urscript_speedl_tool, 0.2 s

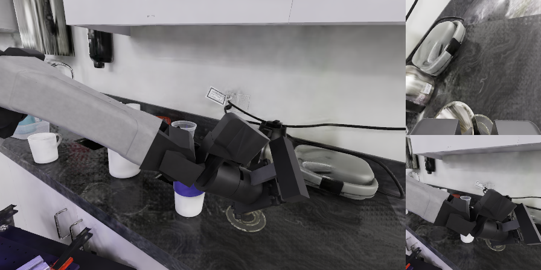R 142 271 348, 80 48 37, 6 56 -83, 7. Camera 348, 3 34 94, 100 -8 0

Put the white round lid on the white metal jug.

speedl(in_tool([0.092, -0.075, -0.070, -0.02, -0.02, 0.00]), a=5)
rq_move(255)
